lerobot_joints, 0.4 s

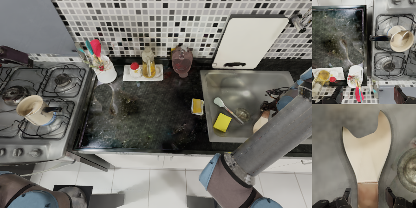R joints 42 -44 104 -149 -90 -24, 504 -687 47, 0 0 -100, 39 92 0, 61. L joints 72 -125 111 -102 -82 -14, 376 385 603, 45 -1 -89, 3 100 1, 88. Camera 64 -28 944, 48 2 -88, 3 -100 -1
{"right_j1.pos": 42.2, "right_j2.pos": -43.8, "right_j3.pos": 103.7, "right_j4.pos": -149.3, "right_j5.pos": -90.0, "right_j6.pos": -24.5, "right_grip.pos": 70, "left_j1.pos": 71.6, "left_j2.pos": -125.3, "left_j3.pos": 111.4, "left_j4.pos": -101.5, "left_j5.pos": -81.9, "left_j6.pos": -14.4, "left_grip.pos": 100}

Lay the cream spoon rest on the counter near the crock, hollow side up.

{"right_j1.pos": 42.2, "right_j2.pos": -42.2, "right_j3.pos": 103.4, "right_j4.pos": -150.7, "right_j5.pos": -89.9, "right_j6.pos": -24.5, "right_grip.pos": 25, "left_j1.pos": 71.6, "left_j2.pos": -125.3, "left_j3.pos": 111.4, "left_j4.pos": -101.5, "left_j5.pos": -81.9, "left_j6.pos": -14.4, "left_grip.pos": 100}
